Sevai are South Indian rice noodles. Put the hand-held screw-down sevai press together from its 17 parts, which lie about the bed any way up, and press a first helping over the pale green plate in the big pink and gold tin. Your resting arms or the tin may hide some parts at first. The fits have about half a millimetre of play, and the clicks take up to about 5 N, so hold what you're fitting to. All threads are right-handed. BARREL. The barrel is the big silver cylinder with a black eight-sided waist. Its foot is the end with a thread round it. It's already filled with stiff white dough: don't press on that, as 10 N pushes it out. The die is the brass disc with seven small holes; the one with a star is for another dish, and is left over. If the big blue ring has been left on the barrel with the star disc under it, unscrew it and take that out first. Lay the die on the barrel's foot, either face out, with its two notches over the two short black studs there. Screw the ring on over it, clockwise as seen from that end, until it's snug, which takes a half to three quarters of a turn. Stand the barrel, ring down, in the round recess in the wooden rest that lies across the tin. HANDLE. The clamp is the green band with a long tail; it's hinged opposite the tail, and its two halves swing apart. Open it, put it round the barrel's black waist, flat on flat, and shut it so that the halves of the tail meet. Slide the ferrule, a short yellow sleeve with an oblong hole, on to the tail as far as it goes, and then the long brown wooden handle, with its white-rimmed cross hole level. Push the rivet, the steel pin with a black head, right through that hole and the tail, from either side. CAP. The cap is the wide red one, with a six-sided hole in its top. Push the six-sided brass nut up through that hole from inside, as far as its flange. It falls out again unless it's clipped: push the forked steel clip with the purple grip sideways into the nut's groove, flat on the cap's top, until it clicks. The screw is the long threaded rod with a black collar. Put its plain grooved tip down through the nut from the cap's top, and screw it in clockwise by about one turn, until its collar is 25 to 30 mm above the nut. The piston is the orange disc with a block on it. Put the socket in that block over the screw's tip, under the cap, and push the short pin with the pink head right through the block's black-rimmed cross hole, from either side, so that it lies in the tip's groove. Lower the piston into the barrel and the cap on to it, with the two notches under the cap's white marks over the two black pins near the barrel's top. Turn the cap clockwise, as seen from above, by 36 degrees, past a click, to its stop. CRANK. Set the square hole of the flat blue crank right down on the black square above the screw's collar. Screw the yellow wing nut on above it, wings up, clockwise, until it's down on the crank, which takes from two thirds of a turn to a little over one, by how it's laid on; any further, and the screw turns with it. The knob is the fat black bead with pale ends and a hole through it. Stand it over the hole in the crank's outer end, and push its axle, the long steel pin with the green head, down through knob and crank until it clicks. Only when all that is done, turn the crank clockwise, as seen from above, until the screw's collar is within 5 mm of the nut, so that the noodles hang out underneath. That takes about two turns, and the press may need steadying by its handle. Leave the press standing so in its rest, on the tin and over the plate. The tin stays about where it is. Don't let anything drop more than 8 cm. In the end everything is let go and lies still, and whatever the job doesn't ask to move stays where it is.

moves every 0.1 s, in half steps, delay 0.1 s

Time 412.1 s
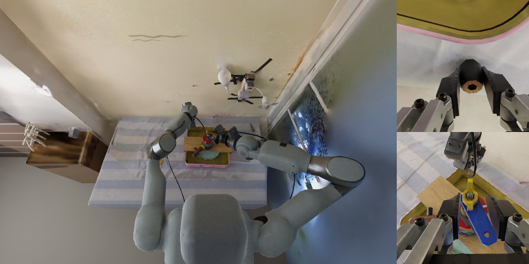C564 R513750366454571554577501564031e624663285 L473817422490594532404500471024e450704324

L502500500500500500488
L500500500500500500488
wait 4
R506500502 L500480500
R512498505 L500462500
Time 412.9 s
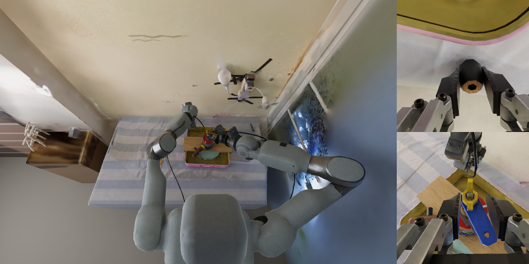C564 R513750366454571554577501564031e624663285 L474817421490594532404500471024e449702324

R516496507502502500500 L504428500502504502490
R519496509502504502500 L508406495502506504490
R521498509502504502500 L521380491502510506490
R524496508 L525368488502514506490
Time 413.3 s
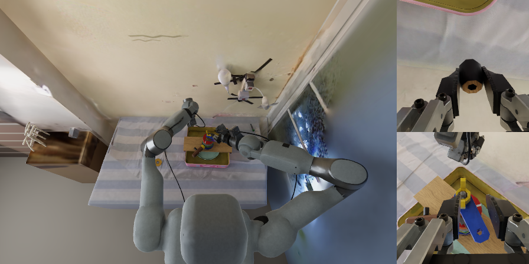C564 R516749367454570555578501563031e626664283 L474803420488594533404497474024e446692324

R526494508504504502500 L527362486504516506490e475410486
R531494510504504502500 L523362485503514508490
R535496510504504502500 L531364482501516510490
R541492515504506500500 L535364480501518510490
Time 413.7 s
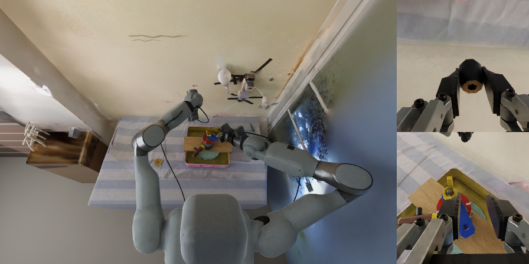C564 R522748369454568557579501562031e630666278 L479776417486593535402491483024e442674322

R545492515504506502500 L560390466505534520490
R547490515504506502500 L581414449506546528490
R551492515504506502500 L599448426504552530490
R549490517504506502500 L597462422502554528490e527460484
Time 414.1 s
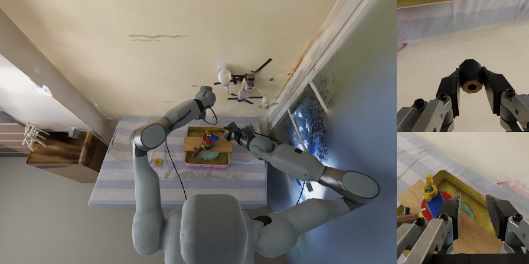C564 R531745371455565561581500559031e634670271 L494754407481588543404473512024e446659317

R547492517504506502500 L590478404495540510490e499472486
R541492517504506502500 L588488387489524491490
R535496512504506502500 L572490382485510479490
R531496510 L566494380484504471490
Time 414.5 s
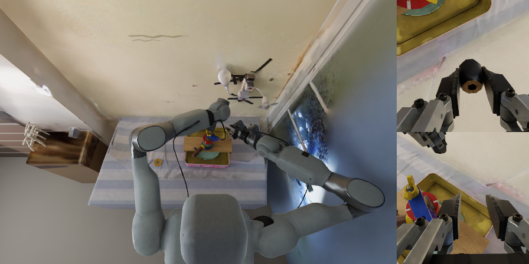C564 R538744374457563564583500556031e637673266 L509751389489590541409474531024e446653314

R525496510 L557496387484504471490
R525494512502504500500 L553498393484504475490
R523496510 L537512430489502483490e468518504
R522498507502504502500 L520526463495502492490e477532513
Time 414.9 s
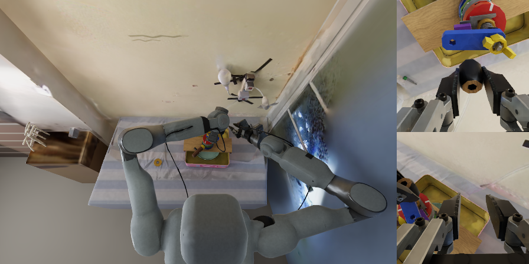C564 R543743375457562566584500555031e639675262 L522751366508595531406497535024e438651312

R514500507 L507524482
R506502504 L503510492
hold
hold
